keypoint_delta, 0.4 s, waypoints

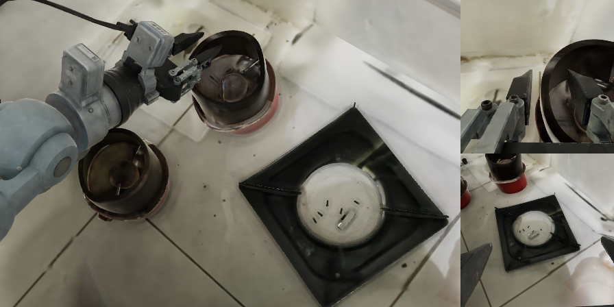R 99 606 43, -25 64 72, 94 0 33, 101. L -151 744 393, 56 53 64, 76 -1 -65, 33. Camera 861, -15 94 29, 99 16 0

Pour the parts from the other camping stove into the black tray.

R500500500500500500500500500 L498510501503501497496501503
